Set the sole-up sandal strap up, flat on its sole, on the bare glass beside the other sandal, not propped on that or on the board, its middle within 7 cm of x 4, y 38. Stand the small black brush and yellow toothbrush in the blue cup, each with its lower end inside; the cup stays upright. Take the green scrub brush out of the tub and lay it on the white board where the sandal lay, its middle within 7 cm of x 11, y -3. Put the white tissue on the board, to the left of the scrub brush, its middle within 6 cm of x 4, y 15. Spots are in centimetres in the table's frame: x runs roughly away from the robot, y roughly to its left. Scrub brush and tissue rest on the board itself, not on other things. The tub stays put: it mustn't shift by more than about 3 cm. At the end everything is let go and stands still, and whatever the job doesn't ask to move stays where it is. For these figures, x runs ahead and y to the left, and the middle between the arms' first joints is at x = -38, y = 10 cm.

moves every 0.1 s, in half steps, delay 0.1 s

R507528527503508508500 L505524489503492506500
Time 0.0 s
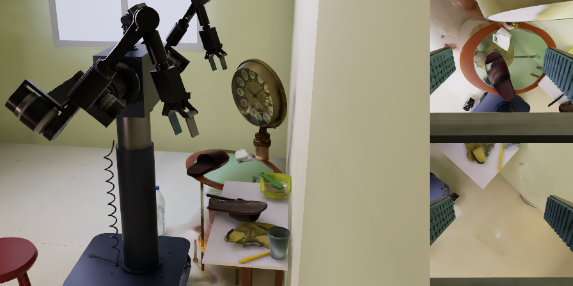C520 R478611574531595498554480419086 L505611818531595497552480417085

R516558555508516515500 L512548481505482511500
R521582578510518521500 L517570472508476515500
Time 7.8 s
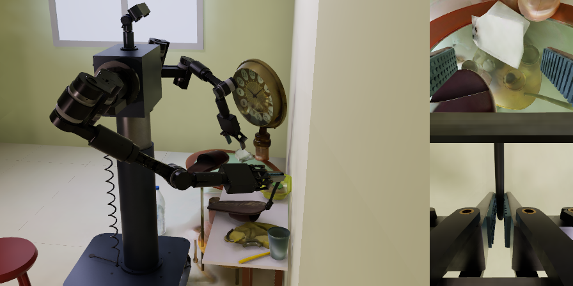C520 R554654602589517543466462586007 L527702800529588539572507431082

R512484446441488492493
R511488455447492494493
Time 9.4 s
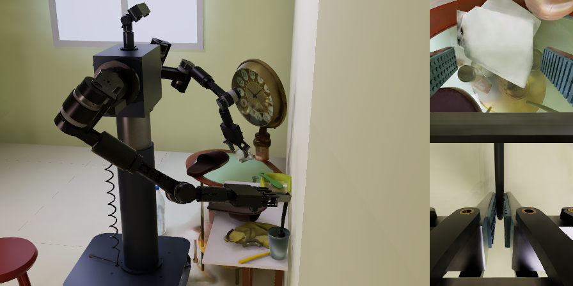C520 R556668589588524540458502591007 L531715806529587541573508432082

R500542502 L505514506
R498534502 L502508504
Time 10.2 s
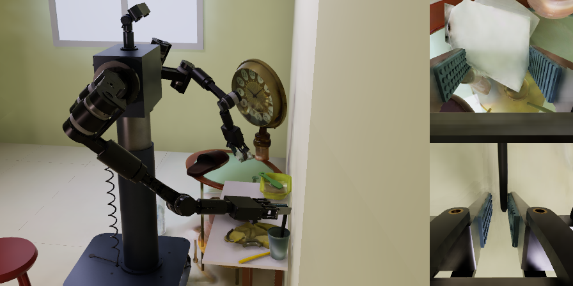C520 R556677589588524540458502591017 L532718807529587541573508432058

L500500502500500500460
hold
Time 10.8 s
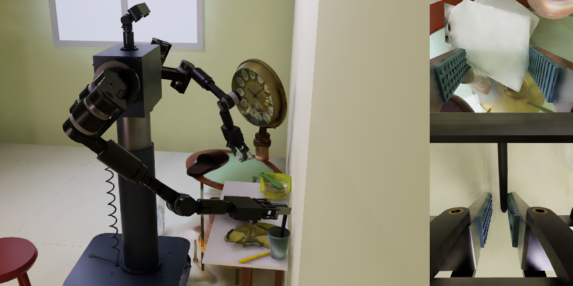C520 R556677589588524540458502591017 L532718807529587541573508432057

hold
hold
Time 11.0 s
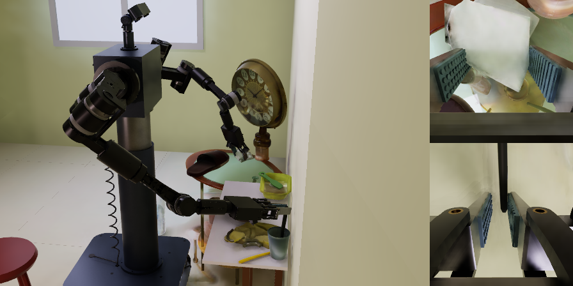C520 R556677589588524540458502591017 L532718807529587541573508432058

R498474502 L488484501
R496448504 L474468503
R492438497498500502500 L471446493502502500500
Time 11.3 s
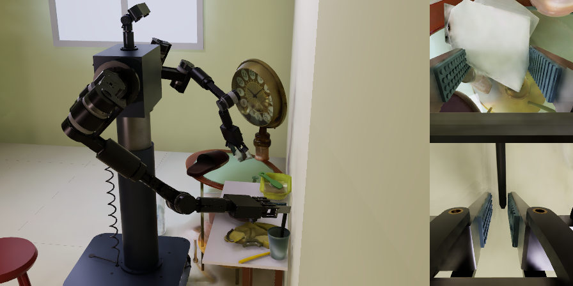C520 R556674590588524540458501591017 L530716807529587541572508432058

R485442488496504504500 L472430483504504502500
R470472451487514511515 L479446436506516503500
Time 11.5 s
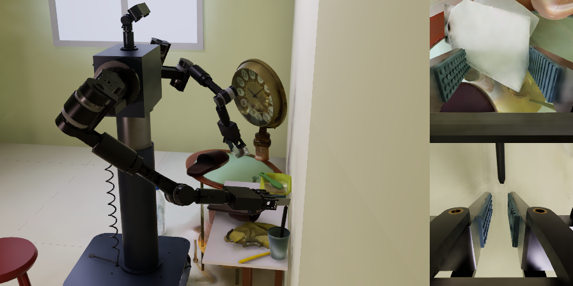C520 R555668590588526540458501591017 L527710806529586541572509431058

R459502420480522520515 L484468393509526505500
R466538411475522529511 L490482368506530503500
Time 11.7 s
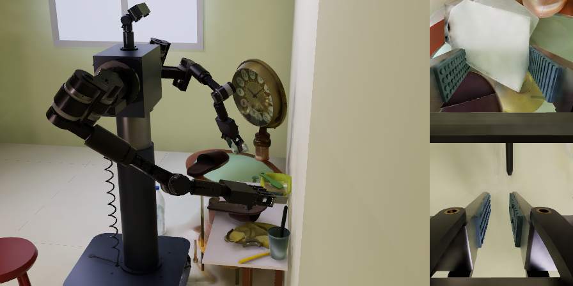C520 R551666584589533533464504593025 L525705798530586542567512427058

R477560418473518533500 L494486368504528502500
R474566430472512539500 L494492368500526500500
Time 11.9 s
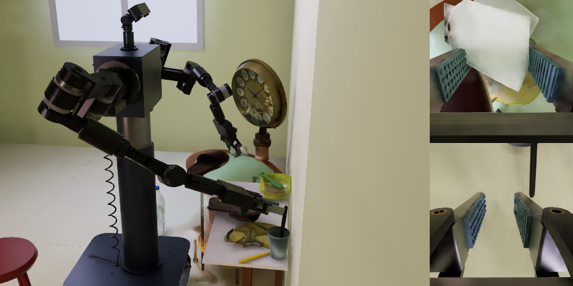C520 R548672574586546522470510595031 L524703784533585540558515420057

R468566443473508543500 L492496368498524500500
R456558467483506546500 L490498368498524500500
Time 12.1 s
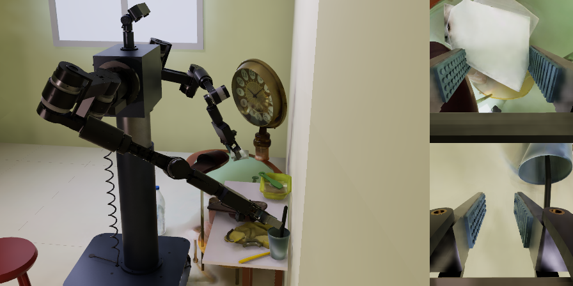C520 R544679567579560513472517595031 L523702771537585537551514415057

R447550480485502546500 L487500367498524500500
R442550506489496549500 L485502367496522500500
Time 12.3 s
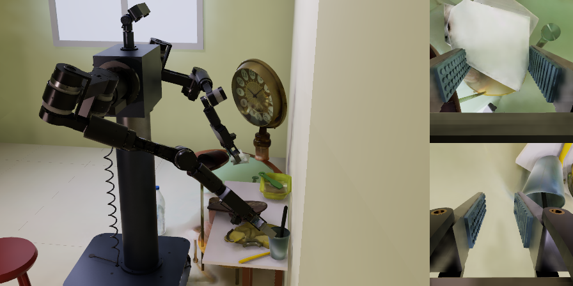C520 R539686564567574507470518594031 L522702757540585533543514411057

R440552525494492553500 L485502367496522500500
R443554551498488555500 L483504367496522498500
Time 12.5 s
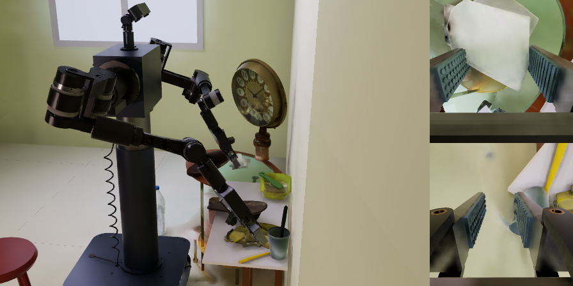C520 R532692564551586505466515593031 L521702744543586529536513408057

R445556566502486556500 L483504367496522498500
R455544565503488548500 L481504367496522498500
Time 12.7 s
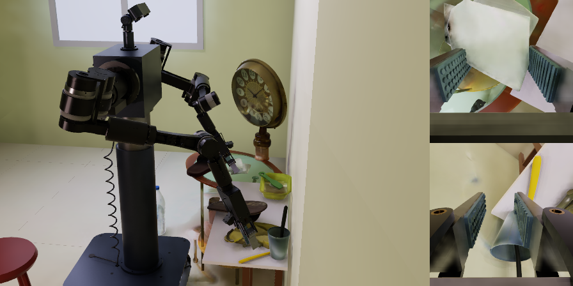C520 R526698569532594507459507591031 L520703730545586524529512405057

R466534556502490538500 L481504367496522498500
R483518530502494520500 L483504383498520498500
